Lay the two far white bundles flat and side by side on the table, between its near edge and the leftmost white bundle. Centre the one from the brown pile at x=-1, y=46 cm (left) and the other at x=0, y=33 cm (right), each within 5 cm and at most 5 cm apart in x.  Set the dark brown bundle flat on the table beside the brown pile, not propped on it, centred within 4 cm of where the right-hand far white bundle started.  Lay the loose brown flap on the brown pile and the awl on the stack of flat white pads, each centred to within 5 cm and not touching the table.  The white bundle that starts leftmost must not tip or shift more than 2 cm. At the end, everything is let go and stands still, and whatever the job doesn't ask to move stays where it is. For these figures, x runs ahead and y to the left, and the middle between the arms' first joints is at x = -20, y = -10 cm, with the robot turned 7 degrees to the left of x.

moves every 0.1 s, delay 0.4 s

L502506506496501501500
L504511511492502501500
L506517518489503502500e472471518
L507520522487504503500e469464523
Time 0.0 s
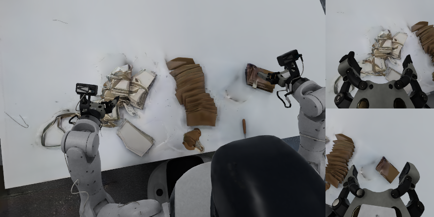C579 R611717337467557575592499540121e647729230 L438712307506559581600501492121e436722194

L505523522485505504500
L506522524485505503500
L508520525485505503500e493477543
L509520525485504503500e497476544
L505520524485504504500
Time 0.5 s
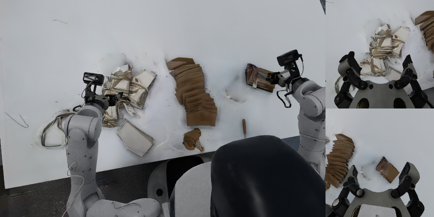C579 R611717337467557575592499540121e647729230 L441721314508572569599502486121e428713202

L507519523487504503500
L507511516492503501500
L505508513493502501500e502482521
L504509512493502502500e501479521
L501509512493502502500
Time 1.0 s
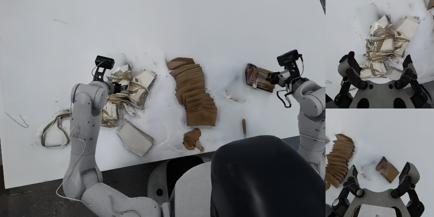C579 R611717337467557575592499540121e647729230 L444732325508588546597503478121e427704223

L503507510494502501500
L503505507496501501500
L502503506497501501500e499485509
L502504505e498484508
L498503505497500501500
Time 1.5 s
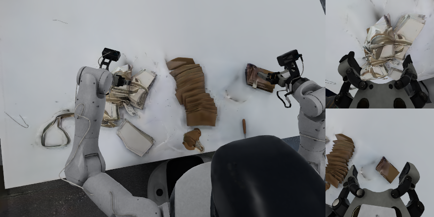C579 R611717337467557575592499540121e647729230 L447738331508594534596502473121e431698235

L499504504497500501500
L502503505497501501500
L502503504e500485508
L501501503e498486504
L496499501
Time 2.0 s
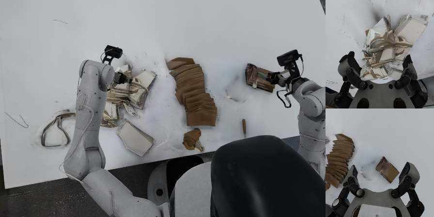C579 R611717337467557575592499540121e647729230 L447740334507596528596501472121e432693240

L498499501
hold
hold
hold
hold
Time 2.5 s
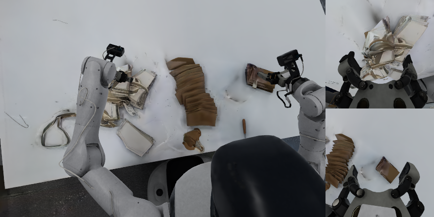C579 R611717337467557575592499540121e647729230 L448741335507596526596501471121e432690242

L500509500
L501517501499499500500
L501526500
L502529500e500501500
L501528499e499499500
L498524500
L498514501
L501509499
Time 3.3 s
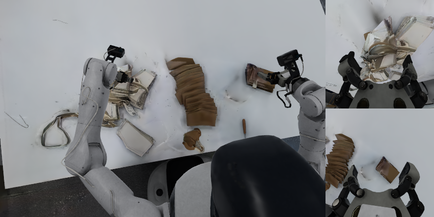C579 R611717337467557575592499540121e647729230 L449748336507596526596501472121e433691242

L501505499500500500460
L500503499500500500460
L500502499500500500460
L501502499500500500460
L501502499500500500460
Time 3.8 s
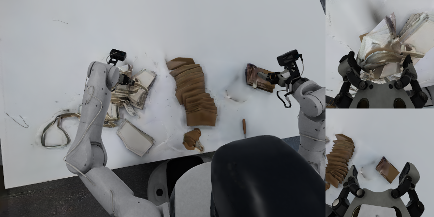C579 R611717337467557575592499540121e647729230 L448755336506596526596501472115e434692243

L501502499500500499460
L500501499
L500499499
L501491499e496489501
L500484499e495485501
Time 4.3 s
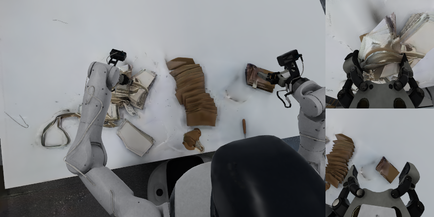C579 R611717337467557575592499540121e647729230 L448756336506596526596502472103e434692243

L498474502
L498468502
L499477502
L499488503
L499497501
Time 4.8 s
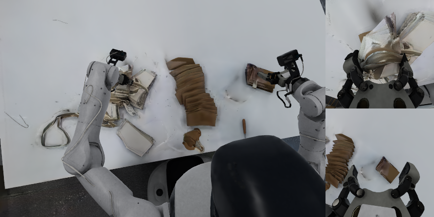C579 R611717337467557575592499540121e647729230 L449753335507597525596500472102e432689242

L499497501
L499497501
L500497501
L500497501
L500498501
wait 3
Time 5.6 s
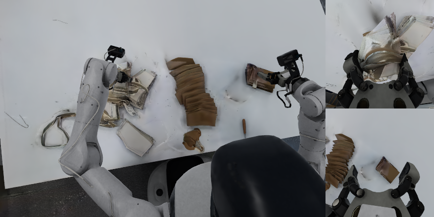C579 R611717337467557575592499540121e647729230 L449746336507596526596501472102e431686242

L494495491
L488491481500499500490
L483491473500498501490
L484493470499498500490
L483495469499497500490e480487471
L482497469500496500490e480485469
L481499469500497501490
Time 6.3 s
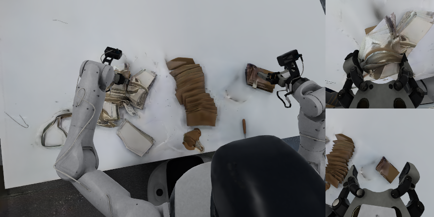C579 R611717337467557575592499540121e647729230 L445743331506596526596501473102e428685238

L482500469500497501490
L483503468499497500490
L482503468499497500490
L482502468500497500490
L482502468500497500490
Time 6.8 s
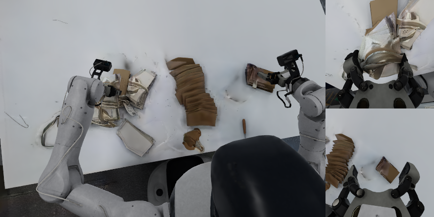C579 R611717337467557575592499540121e647729230 L437740316505596527598501479102e418680223

L482502468500496500490
L482502468500496500490
L482502468499497500490
L482502468499497501490
L483503468499497501490
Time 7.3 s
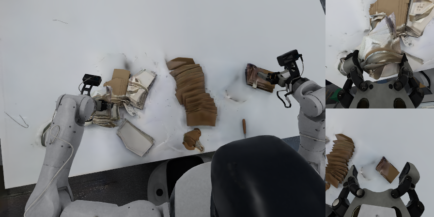C579 R611717337467557575592499540121e647729230 L428740301504596527599501485102e413675207

L483503467499497500490
L482503467499497500490
L482503467499496500490
L483503467499496500490
L482503467499497500490
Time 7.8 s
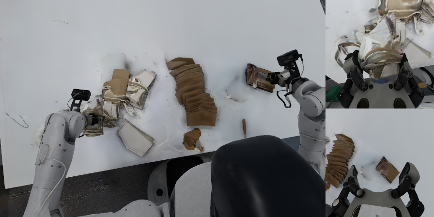C579 R611717337467557575592499540121e647729230 L419740286502596527600501491102e412668191

L482503467499497500490
L482503467499496500490
L483503467499496500490
L483502467499496500490
L483504467499496500490
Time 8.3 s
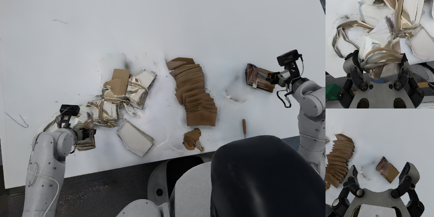C579 R611717337467557575592499540121e647729230 L410740271500596527600501496102e415660178

L482506467500496500490
L485516471499497499490
L487523474499497500490
L493531483
L496534489
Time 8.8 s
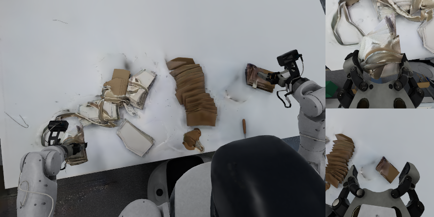C579 R611717337467557575592499540121e647729230 L401740255498596527600501503102e420653168

L500524495e495500511
L501520496e495500510
L500520498
L501522497
L501518497
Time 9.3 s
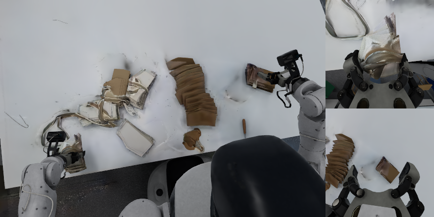C579 R611717337467557575592499540121e647729230 L396752247497596528600501506102e421652166

L500514498
L500512498
L500510498
L501510498
L501509498
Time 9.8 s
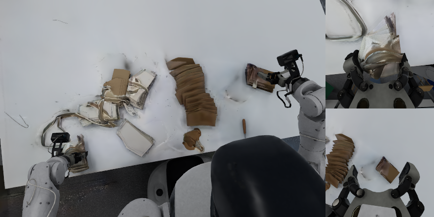C579 R611717337467557575592499540121e647729230 L396760247497596527600501506102e419653170

L501509498
L500509498
L500506498
L500504498499500499519
L500502498499500500519
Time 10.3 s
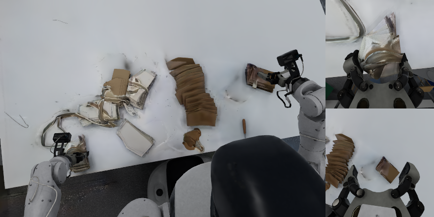C579 R611717337467557575592499540121e647729230 L396764247497596527600501506102e418654171

L501502498499501500517
L502502499
L501502499
L501502499
hold
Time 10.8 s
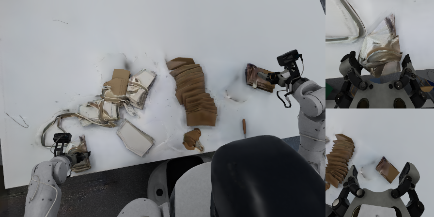C579 R611717337467557575592499540121e647729230 L396765247497596527600501506118e418655172

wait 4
L500487500
L500474500
L500457505
L503450508502501500500
L510459517503504501500
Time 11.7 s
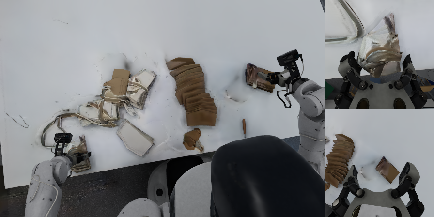C579 R611717337467557575592499540121e647729230 L397765246498597526600501505120e418655172

L515471523503506501500
L521479526503507500500
L521481527503507500500
L522485528503507500500
L522487529503507500500
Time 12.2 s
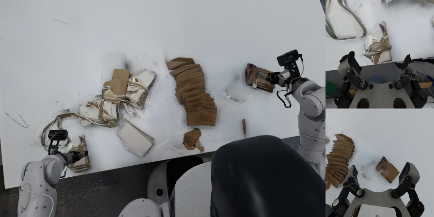C579 R611717337467557575592499540121e647729230 L399747250499596526600501502120e421651167

L524492529502508500500
L524494529502507500500
L524496529503507499500
L524497529503507499500
L524498529502507499500
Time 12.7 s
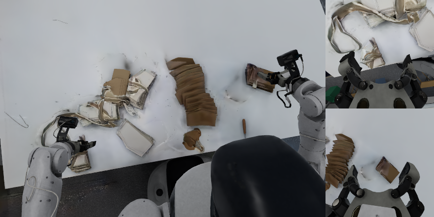C579 R611717337467557575592499540121e647729230 L410741262502595530599501490120e419654170

L523498529502507500500
L522498529503506500500
L523498529503506499500
L523497529502506499500
L523497529502507500500
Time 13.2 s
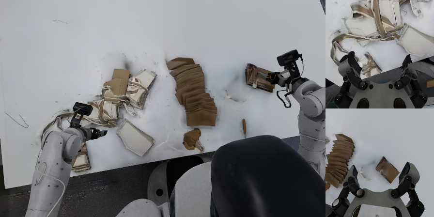C579 R611717337467557575592499540121e647729230 L422740276507595532597500477120e415661180

L524497530503507500500
L524498529502506499500
L523498529502506499500
L523498529502506499500
L524499529502507499500
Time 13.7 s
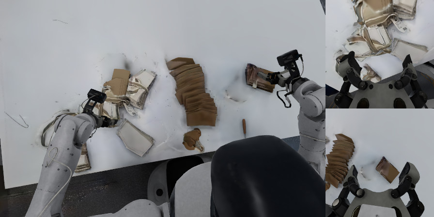C579 R611717337467557575592499540121e647729230 L434740289512594533594501466120e412669192

L524499529503507499500e506521529
L523500529502506500500e508521528
L524503527501505499500
L524503527501504499500
L523502528502504499500
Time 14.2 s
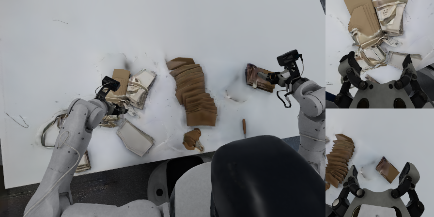C579 R611717337467557575592499540121e647729230 L446740303517592534589501455120e413677207

L524503528501504499500
L523504528501504499500
L523504528501504500500
L522504526501503500500
L515502516
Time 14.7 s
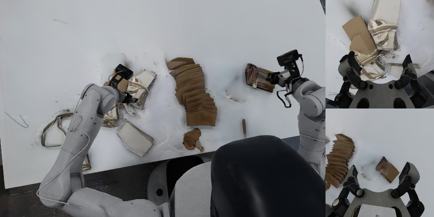C579 R611717337467557575592499540121e647729230 L458742317521592535585501447120e419685221

L511501514501502499500
L511502516
L513502516501502500500
L510501512
L507500510
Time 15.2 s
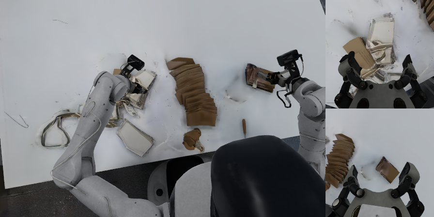C579 R611717337467557575592499540121e647729230 L468744328523591534582501443120e425689233

L506500509501501500500
L505500508
L504499507e503494506
L504499506500501499500e502494506
L503499506
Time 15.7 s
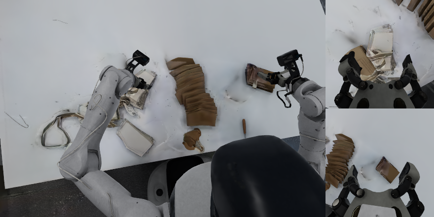C579 R611717337467557575592499540121e647729230 L473746333524591534581501441120e430690239

L503500506
L504499505
L502499503
L500498502
L499498501
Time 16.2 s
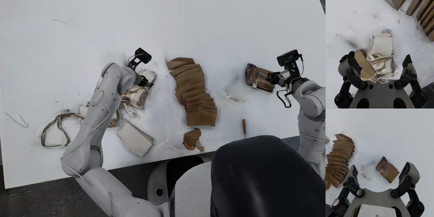C579 R611717337467557575592499540121e647729230 L475746336525591534580500440120e431689241

L499498501
L499498501
hold
hold
hold
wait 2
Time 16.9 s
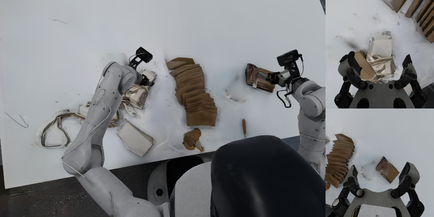C579 R611717337467557575592499540121e647729230 L476746337525590534580500440120e432689242

L501510501
L502519501
L504529500
L504532500
L504530500
L503527501
L503518500
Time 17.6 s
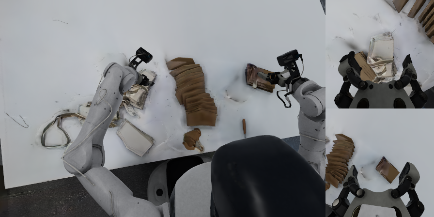C579 R611717337467557575592499540121e647729230 L476750338525590535580501440120e433690242

L502511499
L501505499500501500460
L501504499500501500460
L501503499500500500460
L501503499499500500460
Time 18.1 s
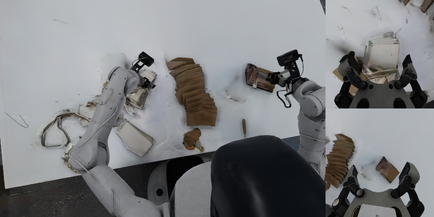C579 R611717337467557575592499540121e647729230 L477761339525590535580501440120e436694243

L501503499499500500460
L501503499500500500460
L501501499
L501500498
L501487498
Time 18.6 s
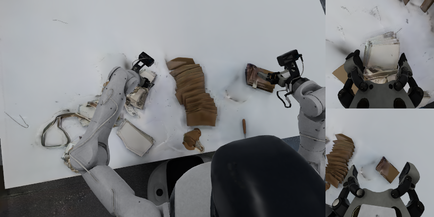C579 R611717337467557575592499540121e647729230 L477762339526590535579501439099e436694243

L501474499
L500458503
L500450504
L500467503e499494501
L501486503e501501501
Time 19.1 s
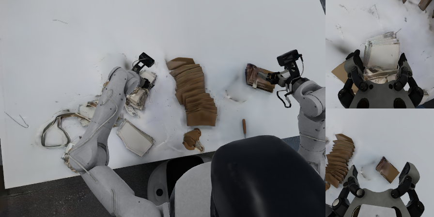C579 R611717337467557575592499540121e647729230 L477760337525591534579500439098e435693243

hold
L502501499
hold
hold
L496493492500499500490
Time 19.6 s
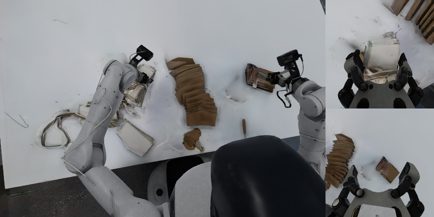C579 R611717337467557575592499540121e647729230 L477745338525590535580501439098e433690243

L491485483
L484481477500497500490
L482482474500496500490
L481486471500495500490
L480490470500494500490
L479495469500494500490
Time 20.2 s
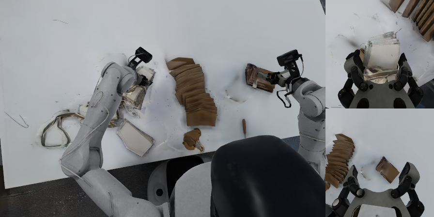C579 R611717337467557575592499540121e647729230 L475742334525590535580501440098e430689239

L480498468500494500490
L480500468500494500490
L480501468500494500490
L479501468500494501490
L479500468500494501490
